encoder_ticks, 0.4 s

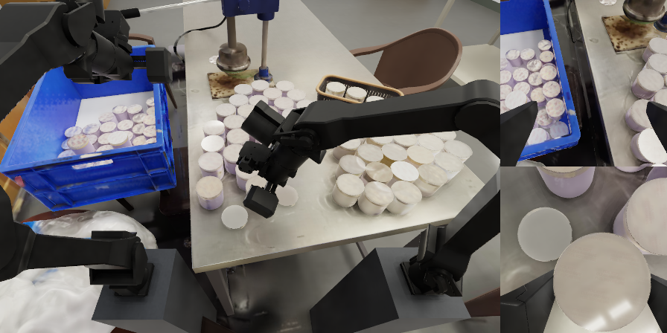R joints 59 97 66 -38 -3 -8, 185 32 73, 14 33 -93, 93 -38 0, 62. L joints 0 71 73 -44 -1 0, 353 301 270, 75 1 -67, 1 -100 -1, 86. Camera -139 55 552, 63 0 -77, 0 -100 -1
2724,3157,2799,1621,2014,1959,62,2046,2851,2876,1547,2038,2047,86

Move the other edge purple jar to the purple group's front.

2724,3162,2767,1663,2013,1956,57,2046,2851,2876,1547,2038,2047,86
